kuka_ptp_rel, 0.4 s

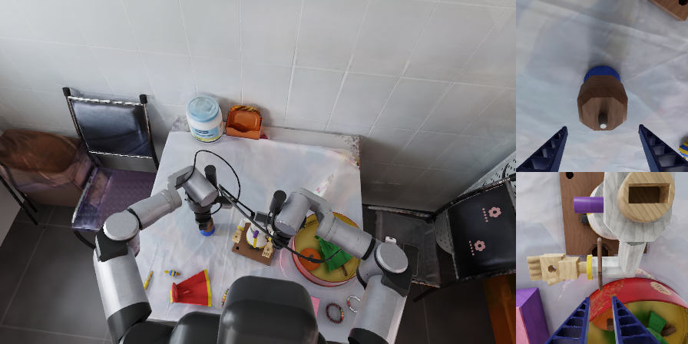R joints -78 -41 59 -94 -77 90 -98, 391 -64 171, 4 13 -99, 97 -24 1, 23. L joints -81 53 -79 -73 89 75 124, 449 224 114, 0 0 -100, -97 -26 0, 69. Camera 28 0 1264, 49 3 -87, 11 -99 2

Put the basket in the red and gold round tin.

R: PTP_REL {A1 0.76, A2 0.57, A3 0.69, A4 0.60, A5 0.99, A6 -1.03, A7 -0.23}
R: GRIP(22.3)
L: GRIP(70.4)
